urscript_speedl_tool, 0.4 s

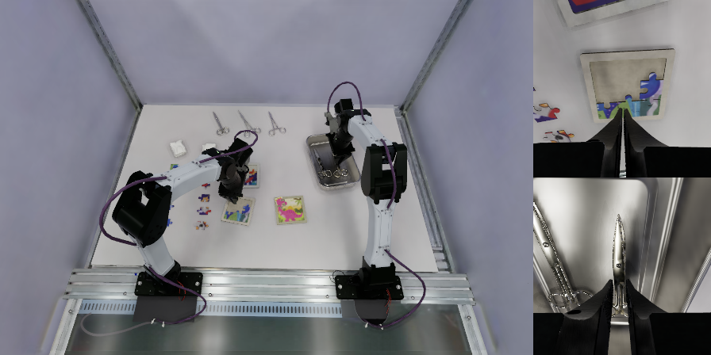R 265 917 629, -4 98 20, 98 0 22, 12. L -111 886 448, 10 97 21, 97 -5 -23, 0. Camera 942, 0 86 52, 100 0 0

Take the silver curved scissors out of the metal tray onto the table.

speedl(in_tool([0.024, 0.002, -0.060, -0.02, 0.14, 0.00]), a=5) # right
rq_move(255) # right
speedl(in_tool([0.000, 0.000, 0.000, 0.00, 0.00, 0.00]), a=5) # left
rq_move(255) # left
